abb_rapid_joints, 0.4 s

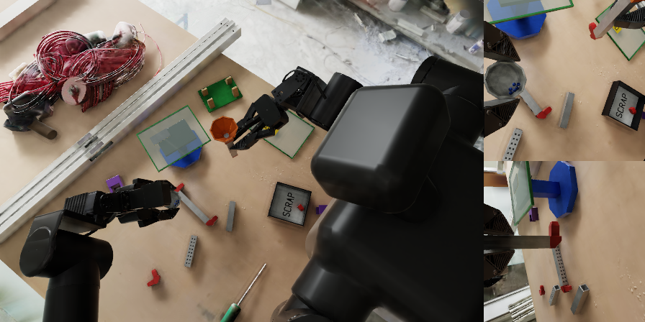R joints 8 -17 16 -148 -159 -64 -66, 324 -17 176, 30 79 -54, -91 41 9, 18. L joints -95 70 -107 -108 18 -12 -68, 355 201 171, -20 -41 -89, -75 65 -13, 48. Camera 137 185 964, 17 -22 -96, -79 -62 0
T_ROB_R: MoveAbsJ [8.1,-17.0,16.5,-148.0,-159.1,-63.8,-65.8], vmax, fine, tool0;
T_ROB_R: g_MoveTo 18.0;
T_ROB_L: MoveAbsJ [-94.6,69.7,-107.4,-107.9,17.6,-12.2,-68.5], vmax, fine, tool0;
T_ROB_L: g_MoveTo 47.6;

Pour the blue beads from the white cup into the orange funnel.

T_ROB_R: MoveAbsJ [8.0,-17.2,16.6,-148.2,-159.1,-63.9,-65.6], vmax, fine, tool0;
T_ROB_R: g_MoveTo 0.0;
T_ROB_L: MoveAbsJ [-99.0,64.1,-104.1,-111.5,16.4,-12.6,-73.2], vmax, fine, tool0;
T_ROB_L: g_MoveTo 4.9;
